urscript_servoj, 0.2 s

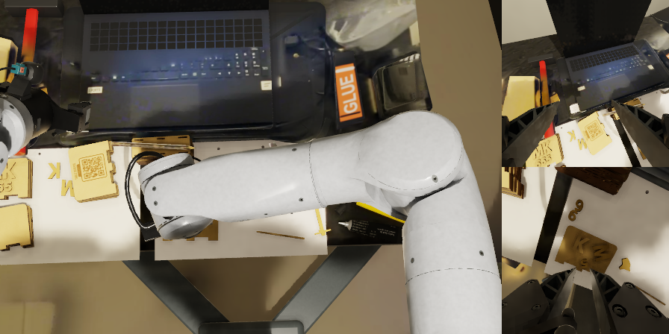R joints -15 -86 -21 -91 157 16 -68, 271 100 42, 0 0 -100, 35 -94 0, 20. L joints 69 -16 -59 -112 -90 52 19, 449 284 183, 52 -18 -83, -29 -96 2, 83. Camera 104 2 1092, 25 -1 -97, -3 -100 0
servoj([-0.2685, -1.5077, -0.3646, -1.5893, 2.7408, 0.2759, -1.1886]) # right
rq_move(193) # right
servoj([1.1987, -0.2734, -1.0306, -1.9490, -1.5737, 0.9055, 0.3275]) # left
rq_move(0) # left

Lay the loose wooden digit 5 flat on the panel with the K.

servoj([-0.2116, -1.4754, -0.3196, -1.6638, 2.8005, 0.2696, -1.2438]) # right
rq_move(107) # right
